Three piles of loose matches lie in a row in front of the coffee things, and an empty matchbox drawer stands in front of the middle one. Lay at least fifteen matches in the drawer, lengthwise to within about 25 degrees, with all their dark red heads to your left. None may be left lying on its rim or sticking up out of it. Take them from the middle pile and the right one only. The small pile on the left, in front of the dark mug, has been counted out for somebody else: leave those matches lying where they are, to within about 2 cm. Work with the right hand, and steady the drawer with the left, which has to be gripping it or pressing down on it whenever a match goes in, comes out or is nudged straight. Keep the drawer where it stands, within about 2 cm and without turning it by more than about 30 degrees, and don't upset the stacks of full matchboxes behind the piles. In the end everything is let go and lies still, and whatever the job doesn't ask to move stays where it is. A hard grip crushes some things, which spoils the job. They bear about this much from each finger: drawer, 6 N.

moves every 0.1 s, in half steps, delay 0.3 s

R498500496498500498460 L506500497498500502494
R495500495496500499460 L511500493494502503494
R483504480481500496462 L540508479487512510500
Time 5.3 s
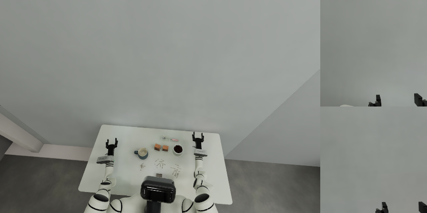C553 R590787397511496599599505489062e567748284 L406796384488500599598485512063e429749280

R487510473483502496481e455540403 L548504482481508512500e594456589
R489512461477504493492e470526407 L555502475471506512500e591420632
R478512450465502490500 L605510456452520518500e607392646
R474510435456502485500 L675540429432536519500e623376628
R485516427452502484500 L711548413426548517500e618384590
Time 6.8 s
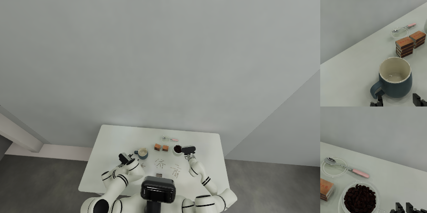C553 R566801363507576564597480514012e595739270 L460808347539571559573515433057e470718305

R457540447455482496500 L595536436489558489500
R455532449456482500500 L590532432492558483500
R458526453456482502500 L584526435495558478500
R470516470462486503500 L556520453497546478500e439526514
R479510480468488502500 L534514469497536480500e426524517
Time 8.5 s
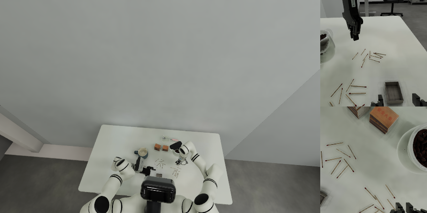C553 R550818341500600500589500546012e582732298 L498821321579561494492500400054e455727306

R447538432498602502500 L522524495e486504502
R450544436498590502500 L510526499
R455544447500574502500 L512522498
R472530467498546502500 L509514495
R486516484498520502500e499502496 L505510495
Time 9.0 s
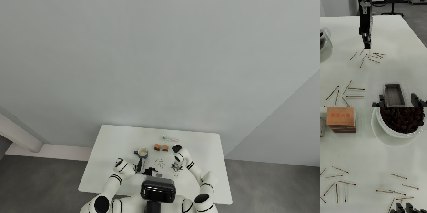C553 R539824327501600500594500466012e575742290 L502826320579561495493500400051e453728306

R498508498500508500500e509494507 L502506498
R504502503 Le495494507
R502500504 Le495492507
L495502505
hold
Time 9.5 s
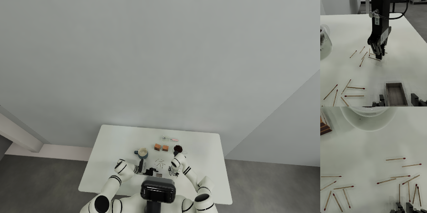C553 R535829323500600499584500446012e571747285 L504828320579561494493500400051e452730305

hold
hold
hold
hold
hold
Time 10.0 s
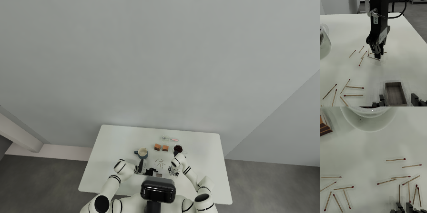C553 R536829323500600500584500446012e571747285 L503828320579561494493500400051e451729305

R502504504
R505508507
R507508509
R505506507
R503506508e512490513
R503508510e512488515
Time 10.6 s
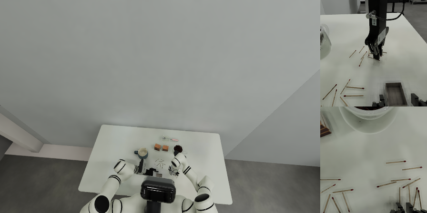C553 R537830324500600500584500446012e572746286 L503828320579561494493500400051e451729305

R510508513
R507506507
R502504504
R501506504
R500506502
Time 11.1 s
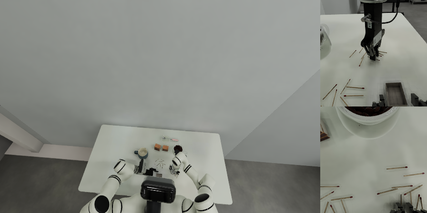C553 R538832326500600500584500446012e573745288 L503828320579561494493500400051e451729305

R498504500e509492507
R498504500e509492509
hold
R500504500
R498504498
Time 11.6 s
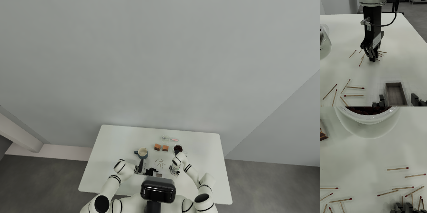C553 R538833327500600500584500446012e573744289 L503828320579561494493500400051e451729305

R498504498
R500500500
hold
hold
hold
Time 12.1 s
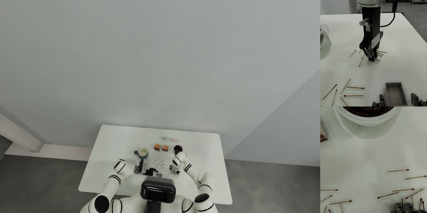C553 R538833327500600500584500446011e574743289 L503828320579561494493500400051e451729305

R498502498 L500504498
R498506496500502500500 L499510496
R498506496 L498512496498498500495
R498506498 L499512494498500500495
R500506498500500500495 L499508494500500500495
R499508496500500500495 L499504496500500500495
R501508496500500500495 L502502498500500500495e489496505
R501506494e507494507 L502502498500500500495e487494508
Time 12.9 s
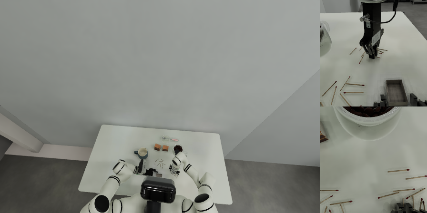C553 R538834328500600500584500446006e574743289 L503830320579561495493500400046e449731304

R501506494e507494507 L492502501500500502495
R503506496 L496500502500500502495
R501506494 L502498500500502500495
R501506494498500498509 L504500499500502500495
R501506494 L500502500500500500495
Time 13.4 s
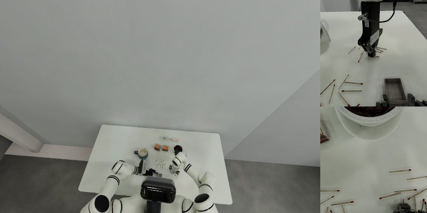C553 R538834328499600501584501446002e574743290 L503830319578562495494499400038e448731305

R501506494
R501506494
R501506494
R501506494
R501494494
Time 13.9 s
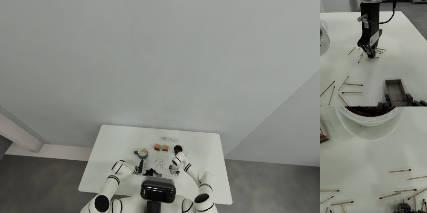C553 R538834328500600501584500446002e574743290 L503830319579562494493500400032e448731305

R501482494
R479472491500522500500
R454470490500546502500
R411484479500574502500
R382496473500598500500
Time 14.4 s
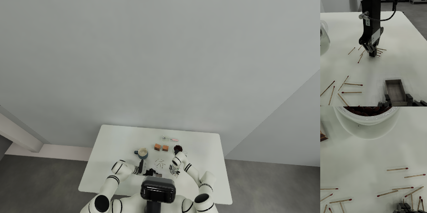C553 R538832327501600500581499442002e573743290 L503830319579562494493500400032e448731305

R372504464500594502500
R381506467501586504500e418502504
R420504474499556504500e458488519
R457500493500522502500
R486502500500510498500
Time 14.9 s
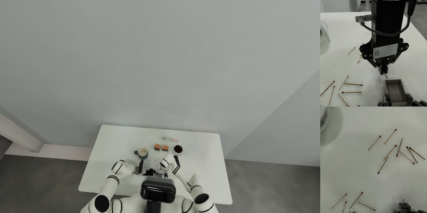C553 R516830322501600501514500401002e556747288 L503830319579562494493500400032e448731305

R490500497
R496498499
R496500499
hold
hold
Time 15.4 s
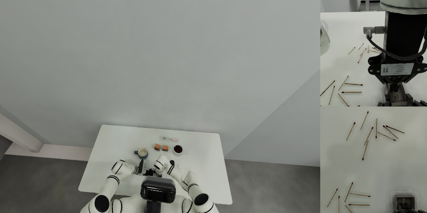C553 R508830320501600500494500400002e550746291 L503830319579562494493500400032e448731305

hold
hold
hold
R500500500500500502514
R500500500500500502505
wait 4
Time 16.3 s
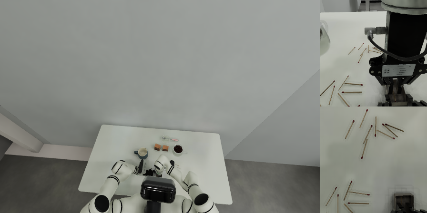C553 R507831319500600500495500400005e551746291 L503830319579562494493500400032e448731305

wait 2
R500490502500492500506
R502480504500486500506
R508474517500456498505
R512474529500428500500e525458557
R515484540502418500500e530452561
R520492548504414499500
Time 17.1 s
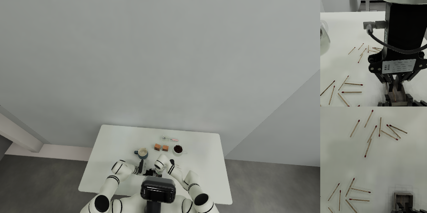C553 R508827320500600499513499401010e552744294 L503830319579562494493500400032e448731305

R518498546502412500500
R517502542502412500500
R515508540502420500500
R512514535502428500500
R509514525502456500500
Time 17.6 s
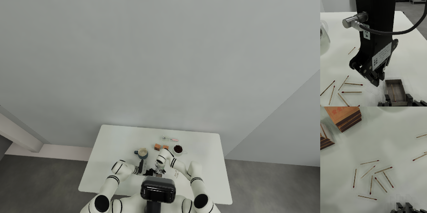C553 R511826329499600500583500444010e556735304 L503830319579562494493500400032e448731305

R506512513500480498500
R503508506500492498500e495490509
Re499492506
hold
hold
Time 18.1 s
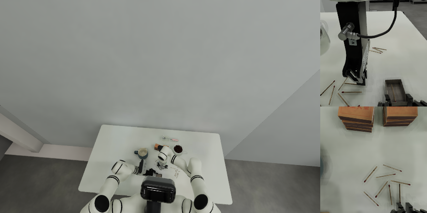C553 R513830334500600500598500479010e556732307 L503830319579562494493500400032e448731305

hold
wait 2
R502506512
R505514526
R501516526
R498516518
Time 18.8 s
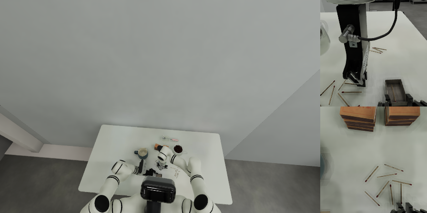C553 R513830335500600500598500479010e555731307 L503830319579562494493500400032e448731305

R495514509
R496512501
R496508497
R496504499
R496504499500500502495e501492506
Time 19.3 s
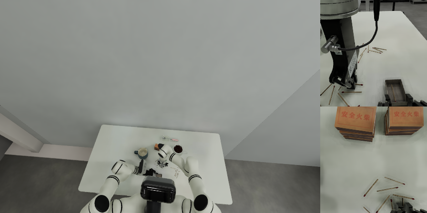C553 R515833340500600500598500478010e552730308 L503830319579562494493500400032e448731305

R498506498500500502495e503492506
R502504498500500500495
R504504498
R504504498
R504504498
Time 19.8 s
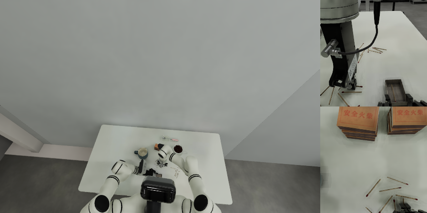C553 R514834340499600501598501478002e551729308 L503830319579562494493500400032e448731305

R504504498
R504504498500498500508
R504504498
R504504498
R504504498
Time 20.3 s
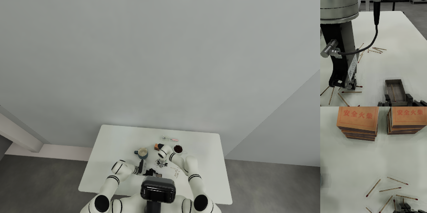C553 R514834340499600501598501479002e551729309 L503830319579562494493500400032e448731305

R504504498
R504484498
R504466498
R500456488500522498500
R495456476500542498500
R489476457500570500500
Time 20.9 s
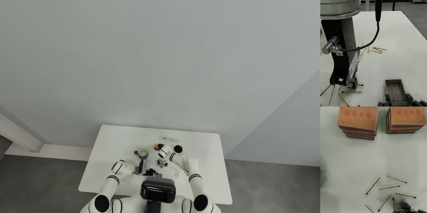C553 R514832340499600500598501479002e553729309 L503830319579562494493500400032e448731305

R485494443500596500500
R483504432498600500500
R477506428498600502500
R479516432498592502500
R480524436498584500500
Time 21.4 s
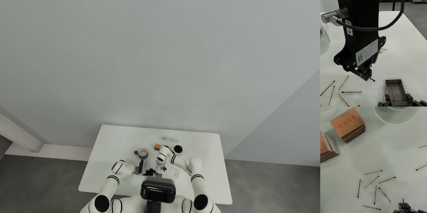C553 R511825329501600501556500417002e557732306 L503830319579562494493500400032e448731305

R484524456498554500500
R486520471498524502500e497504494
R495510489500510502500e503494506
hold
hold
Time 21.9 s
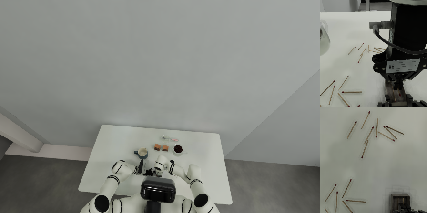C553 R507830317500600500496500400002e556740299 L503830319579562494493500400032e448731305

hold
hold
R500500500500500500514
R500500500500500500505
hold
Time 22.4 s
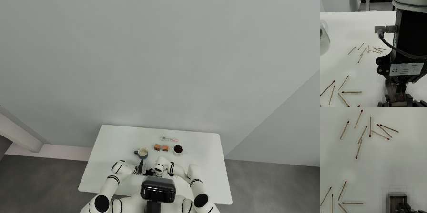C553 R507830317500600500495500400002e556739300 L503830319579562494493500400032e448731305

hold
hold
hold
hold
hold
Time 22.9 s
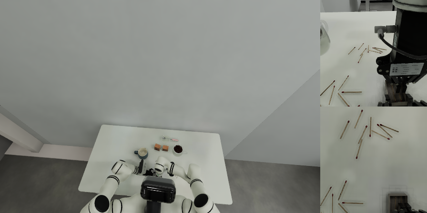C553 R507830317500600500495500400005e556739300 L503830319579562494493500400032e448731305

R501490504500508500506
R501482510500514500506
R502476532500550500500
R505476552500584500500e490484515
R510488561500596498500e484484516
R509496567500602500500
R506502566500604500500
R504504562500602500500
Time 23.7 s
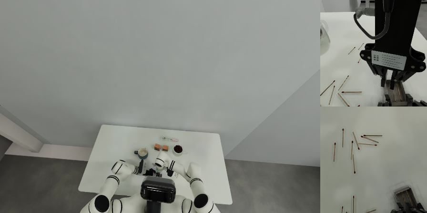C553 R508826324500600500450500413010e555737302 L503830319579562494493500400032e448731305

R503512556500594500500
R503518552500586500500
R500516532500554500500
R498512516500524500500
R499508504498510500500e489486509
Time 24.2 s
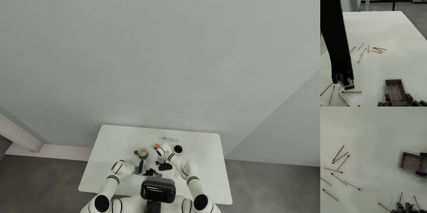C553 R510827342500600500400500491010e548734304 L503830319579562494493500400032e448731305

R498504498e495490507
hold
hold
hold
R500508486
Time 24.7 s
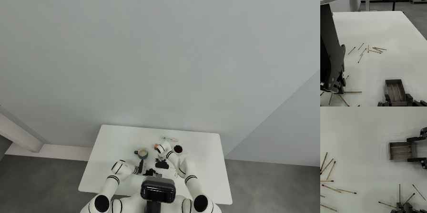C553 R510829345499600500401499510010e544731306 L503830319579562494493500400032e448731305

R499514474
R496518468
R496520470
R496516482
R497514490
R498508496e501490510
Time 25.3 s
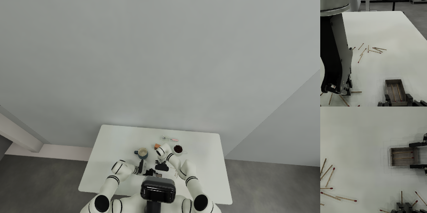C553 R510832341500600500401500510010e545733305 L503830319579562494493500400032e448731305

R498504496e503488512
R498504498500502500495
R498506498500502500495
R496506497500500502495
R496504497
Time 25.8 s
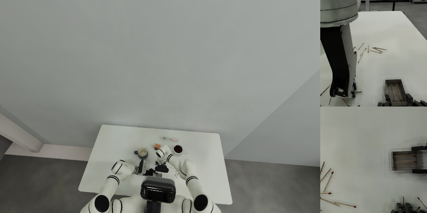C553 R510834340500600500401500510008e546733305 L503830319579562494493500400032e448731305

R496504497e499494506
R496504497e499492506
R496504497498500500508
R496504497
R496504497
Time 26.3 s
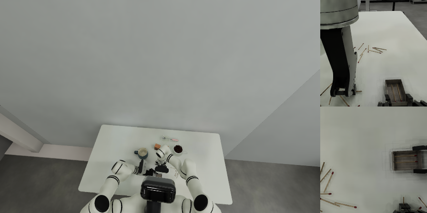C553 R510834340501600501401500510002e546733305 L503830319579562494493500400032e448731305

R496504497
R496504497
R496504497
R496486497
R496466497
R499456490500480502500
R502456484500462500500
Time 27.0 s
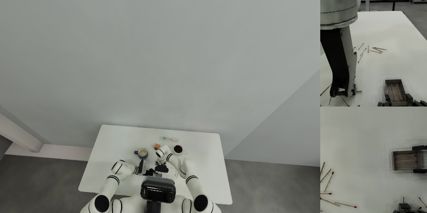C553 R510834340501600500401501510002e546732306 L503830319579562494493500400032e448731305

R500476468500434500500
R497492460500412500500
R496500452498408500500
R494500454500408500500
R494502454500408500500
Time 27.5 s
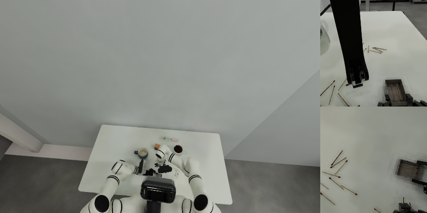C553 R509825334500600500407500463002e553731307 L503830319579562494493500400032e448731305

R492502455498406500500
R493512459500414502500
R493520463500422502500
R495520474500450500500
R494516487500476500500
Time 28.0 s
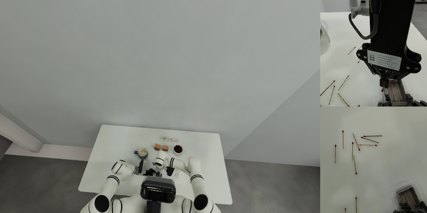C553 R508827322500600500470500405002e556731308 L503830319579562494493500400032e448731305

R493508493500490502500
R498502496
Re499494504
Re497492506
hold
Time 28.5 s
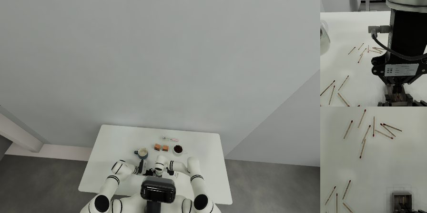C553 R507830318500600501494501400002e556731308 L503830319579562494493500400032e448731305

hold
hold
hold
hold
hold
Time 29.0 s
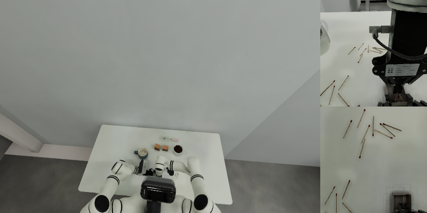C553 R507830318500600501494501400002e556730308 L503830319579562494493500400032e448731305

hold
hold
R500500502500500500514
R500500502500500500505
hold
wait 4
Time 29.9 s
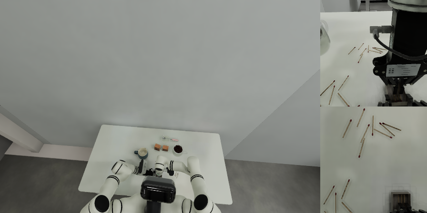C553 R507830318499600501494500400005e556730308 L503830319579562494493500400032e448731305

hold
R499490506500492500506
R496480513500486498506
R490476550501456496505
R482476581503424494500
R476490594505422493500
R473506586503424494500
R480516553501452494500
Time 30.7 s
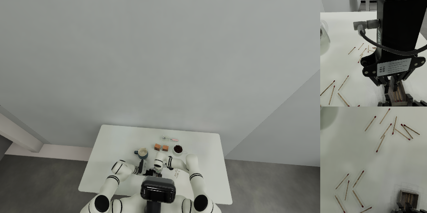C553 R506827325502600500521500402010e552726310 L503830319579562494493500400032e448731305

R485516522502480498500
R490512501500492500500
R496504499
R498500496
R498500496
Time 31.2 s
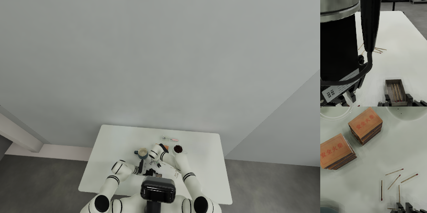C553 R503829341505600505563500423010e538722311 L503830319579562494493500400032e448731305

R498500496
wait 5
R509508507
R518516516
R520520518
R516520512
R509516505
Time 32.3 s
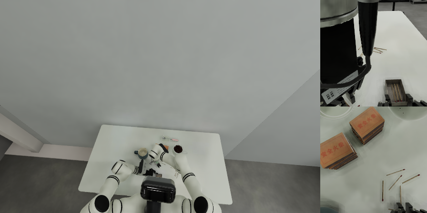C553 R503830342505600505564500423010e537723310 L503830319579562494493500400032e448731305

R502512500
R498508498
R498506498
R498504500500498500495
R498506500500498500495
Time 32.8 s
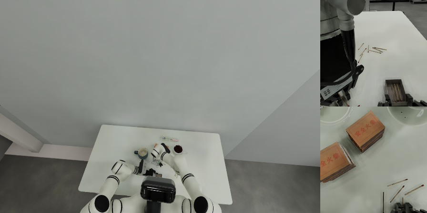C553 R507833344505600505563500423010e535724309 L503830319579562494493500400032e448731305

R500506498500500500495
R500504498
R500504498
R500502498
hold
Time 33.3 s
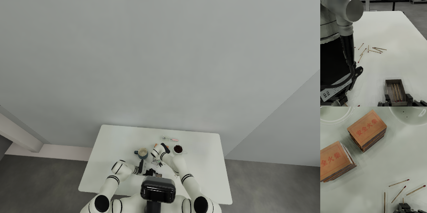C553 R506834344505600505564500423001e535724308 L503830319579562494493500400032e448731305

R500504498500500500508
R500504498
R500502498
hold
R500504498
R500472498
R500438498
R509422489500514500500
R513422478502532498500
R514460448500552498500
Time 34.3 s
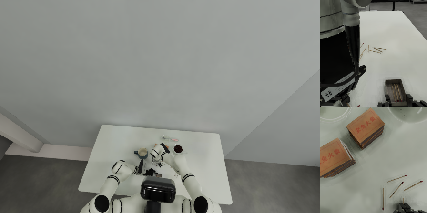C553 R505828342505600504563500423001e538723310 L503830319579562494493500400032e448731305

R511496428500570500500
R510534418498568500500
R509554424500562498500
R503554445500540500500
R498546466498516502500
